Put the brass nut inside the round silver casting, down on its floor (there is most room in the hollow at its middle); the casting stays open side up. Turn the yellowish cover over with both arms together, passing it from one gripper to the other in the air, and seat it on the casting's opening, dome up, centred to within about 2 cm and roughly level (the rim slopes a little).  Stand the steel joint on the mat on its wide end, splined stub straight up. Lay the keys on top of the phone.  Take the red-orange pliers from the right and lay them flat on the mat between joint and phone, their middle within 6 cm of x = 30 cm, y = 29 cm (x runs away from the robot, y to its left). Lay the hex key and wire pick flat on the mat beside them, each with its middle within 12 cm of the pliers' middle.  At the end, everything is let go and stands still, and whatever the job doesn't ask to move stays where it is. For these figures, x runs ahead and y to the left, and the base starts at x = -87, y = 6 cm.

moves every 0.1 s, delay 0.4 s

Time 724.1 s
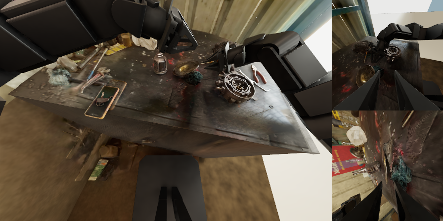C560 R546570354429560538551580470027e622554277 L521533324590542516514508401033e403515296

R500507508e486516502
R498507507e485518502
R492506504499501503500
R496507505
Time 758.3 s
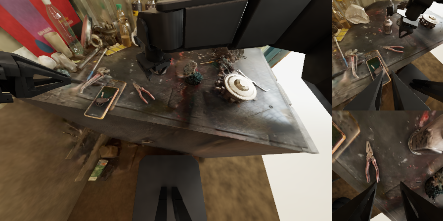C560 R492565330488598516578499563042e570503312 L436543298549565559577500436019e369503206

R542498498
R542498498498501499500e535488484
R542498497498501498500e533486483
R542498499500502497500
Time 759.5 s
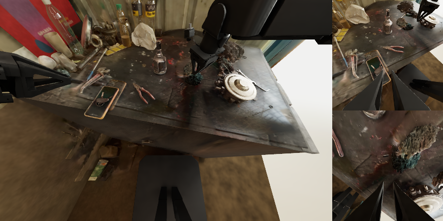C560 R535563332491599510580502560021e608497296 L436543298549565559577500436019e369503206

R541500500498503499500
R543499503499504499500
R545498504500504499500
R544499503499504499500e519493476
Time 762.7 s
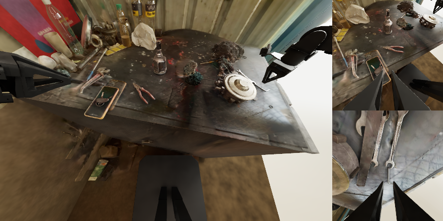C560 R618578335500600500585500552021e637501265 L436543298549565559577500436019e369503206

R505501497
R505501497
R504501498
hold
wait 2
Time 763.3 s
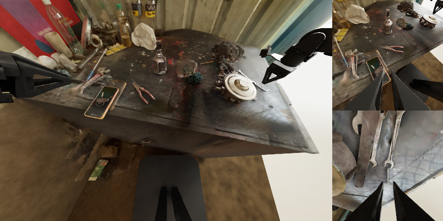C560 R620579335500600500586500551021e637502265 L436543298549565559577500436019e369503206

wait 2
R500503499
R500507497500498500500
R500510496
R500511496
R500511496499498500500
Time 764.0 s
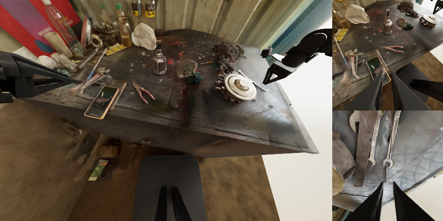C560 R620580335500600500586500551021e637502264 L436543298549565559577500436019e369503206

R499508496
R500507498
R500508498
R500509498
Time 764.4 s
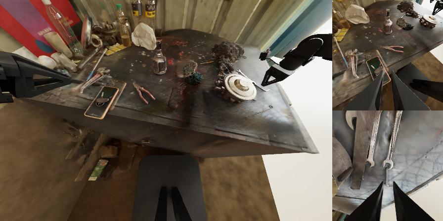C560 R620583334500600501585500553021e638503264 L436543298549565559577500436019e369503206

R500507499
R500506499
R499504499e500505501
R499503499e500505501
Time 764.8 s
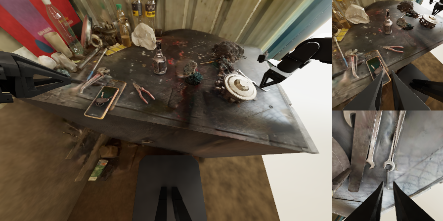C560 R620585334499600501584500554021e638504265 L436543298549565559577500436019e369503206

R498501500
hold
hold
hold
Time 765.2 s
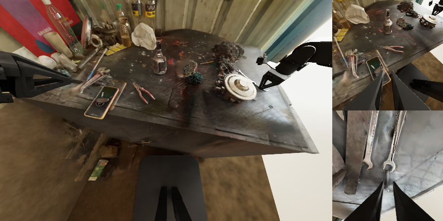C560 R620587333500600500584500554021e638505265 L436543298549565559577500436019e369503206

R499500500500500500478
R499500500500500500478
R499500500500500500490
R499500500500500500494
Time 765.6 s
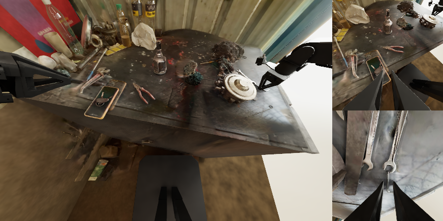C560 R620587333500600500584500554016e638506265 L436543298549565559577500436019e369503206

R499500500500500500494
R499500500500500500494
hold
hold
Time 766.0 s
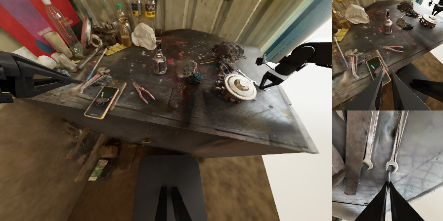C560 R620587333500600500584500554006e638505265 L436543298549565559577500436019e369503206

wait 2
R499495500
R499491500
R498473501
R495456502
R484444505503499502495
R475447503502499501495
R466463500502497501495
R460476500502496501495
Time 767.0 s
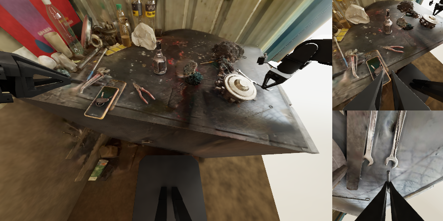C560 R621580333501600497585500553006e638503264 L436543298549565559577500436019e369503206

R464486498500496501495
R460491500501495500495e489484513
R458493501502496500495e488483515
R457497498499494499495
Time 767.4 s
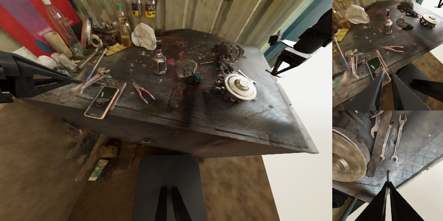C560 R612565333500600499586500550006e638498262 L436543298549565559577500436019e369503206

R456501496499495500495
R458503496499496499495
R456503495499495500495
R455502496499495500495
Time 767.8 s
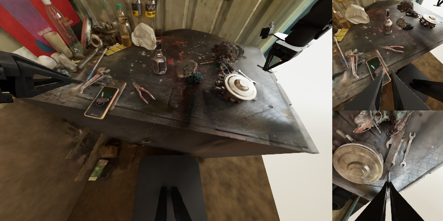C560 R598561334499600501585500553006e635494266 L436543298549565559577500436019e369503206

R456503495499495500495
R457502495499495500495
R456501496499495500495e477490523
R456501496499496500495e475489524
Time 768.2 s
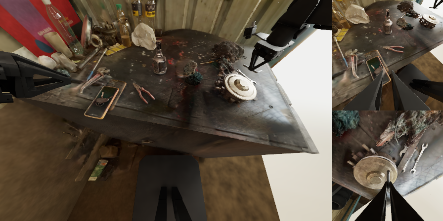C560 R584562334500600501584499554006e630492273 L436543298549565559577500436019e369503206

R458500496499496499495
R459500496500496500495
R459500497500496500495
R458500495499496500495
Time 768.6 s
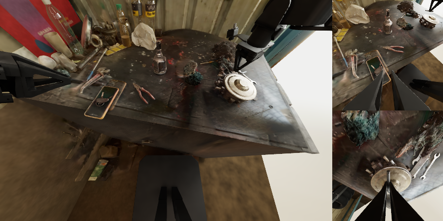C560 R568562334500600500583500555006e622490281 L436543298549565559577500436019e369503206

R456500496500496500495
R457502495500496500495
R458502494499495500495e467492519
R458501495499496500495e466491518
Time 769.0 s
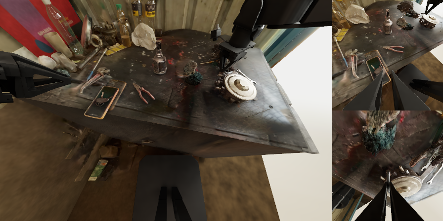C560 R554562334500600500582500557006e613487289 L436543298549565559577500436019e369503206

R460500498500497499495
R461498500
R462499502501498500495
R460498503
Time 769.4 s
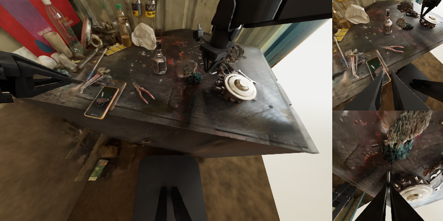C560 R538562332500600499580501560006e601486296 L436543298549565559577500436019e369503206

R460500501
R460504501
R459506501500499501495
R461507501
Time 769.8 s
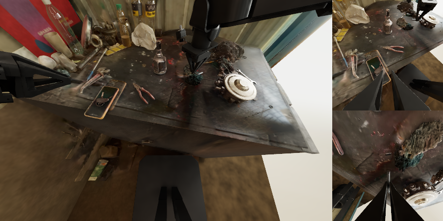C560 R524562332501600500579499562006e589485302 L436543298549565559577500436019e369503206

R463511501500499501495
R465515502
R466519500499499500495
R465520500
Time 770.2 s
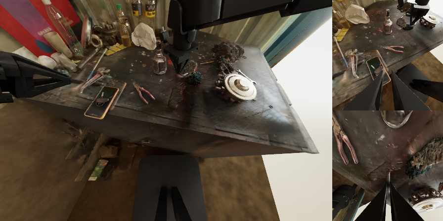C560 R510564331501600500578499563006e576486307 L436543298549565559577500436019e369503206

R465520502e468522508
R466520502e469523507
R478513500
R484512501
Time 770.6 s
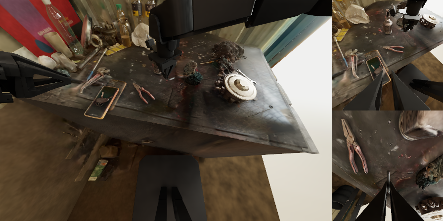C560 R497570331501600500577500564006e564492310 L436543298549565559577500436019e369503206

R486513504
R485516504
R486517499500499500495
R490512500
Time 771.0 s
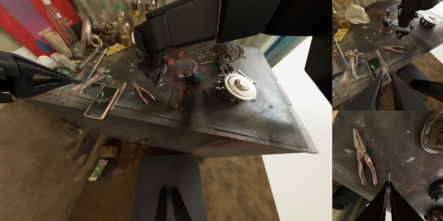C560 R488576330501600499577500564006e555498312 L436543298549565559577500436019e369503206

R495510503
R497510502
R498512501
R497511501
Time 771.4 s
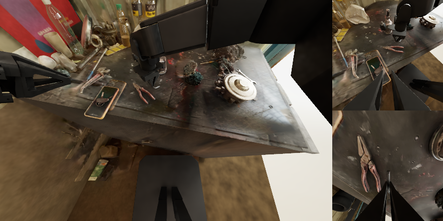C560 R483581331500600499577501564006e551502313 L436543298549565559577500436019e369503206

R497508501
R498507501
R499508501
R500508501
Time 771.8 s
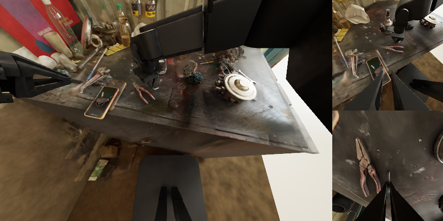C560 R483584331499600499577501564006e550504313 L436543298549565559577500436019e369503206

R500506501
R499503501
R499503502
R499503501e499505501
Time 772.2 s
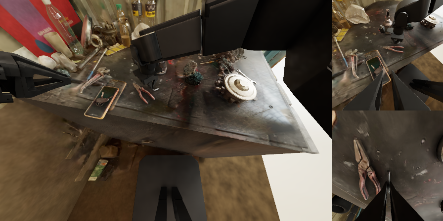C560 R482585331499600499577501564006e549505313 L436543298549565559577500436019e369503206

R499503501
R498503498
hold
R499498501
R500498501
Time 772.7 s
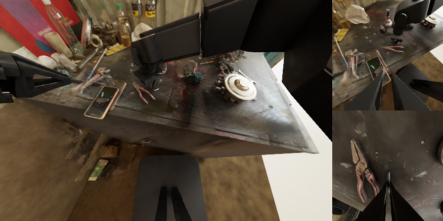C560 R483587331500600500577500564006e549506313 L436543298549565559577500436019e369503206

hold
R500499500500500500516
R500499500500500500516
R501500501500500500514
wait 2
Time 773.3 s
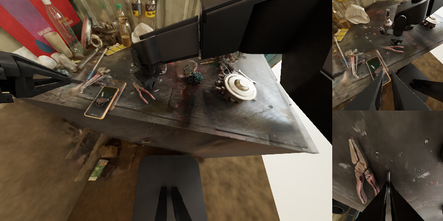C560 R482587331500600500577500564007e549506313 L436543298549565559577500436019e369503206

hold
hold
R500496500
R500491500
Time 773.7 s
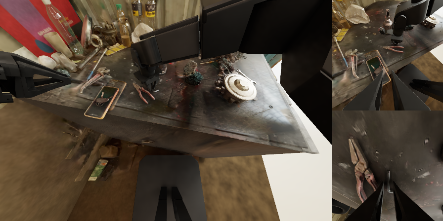C560 R482587331500600500577500564020e549506313 L436543298549565559577500436019e369503206

R507477498
R514462497
R527455493
R539460489
R545466483
R544467481500496500500
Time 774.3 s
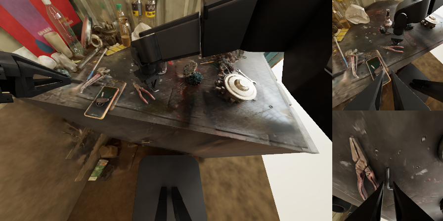C560 R484581331501600499577499564020e553502313 L436543298549565559577500436019e369503206

R539476482500491500505
R537487484500488501505
R535495485499489500500
R537498485499489499500
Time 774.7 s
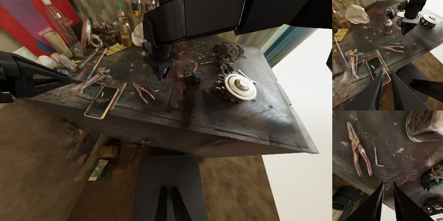C560 R502565328501600500576499565021e570492309 L436543298549565559577500436019e369503206

R538499487501487499500e534486483
R540501486500487499500e534487481
R541500486500487499500
R539501486500486500500
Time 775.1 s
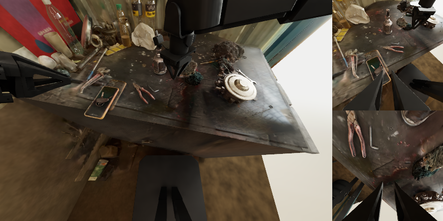C560 R513562324499600499567501574025e584487305 L436543298549565559577500436019e369503206

R539502485500487499500
R539502486500488499500
R538501485500487499500
R539501486499488499500e532498475
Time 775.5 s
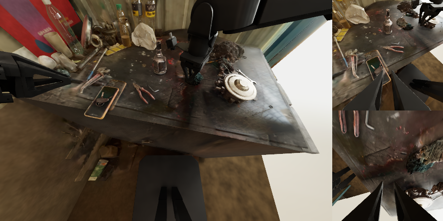C560 R529562320499600500549501587025e599485297 L436543298549565559577500436019e369503206

R538501486499488500500
R538500487501487500500
R538501486500488500500
R537501485499488500500
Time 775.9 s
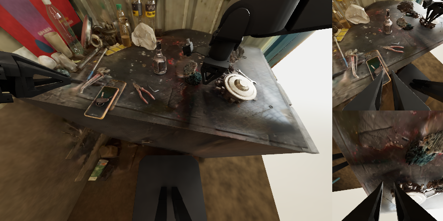C560 R542563317499600499535501594025e610485290 L436543298549565559577500436019e369503206

R536500487500488500500
R537500489500489500500
R538500490500489500500
R538500492500489500500
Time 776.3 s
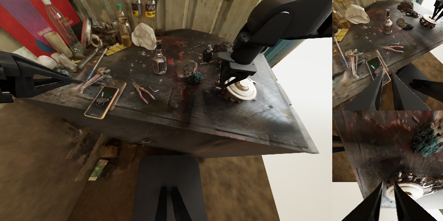C560 R556563313499600500516501599025e622487280 L436543298549565559577500436019e369503206

R538500493501491500500
R538500494501491500500
R538500492500490501500
R538500494500490501500
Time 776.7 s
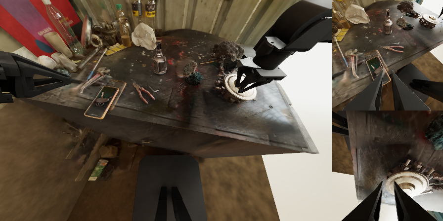C560 R570563308500600499495501600025e631490270 L436543298549565559577500436019e369503206

R537501494501491501500
R537503494501491501500
R531504494501493501500
R524515496501497501500
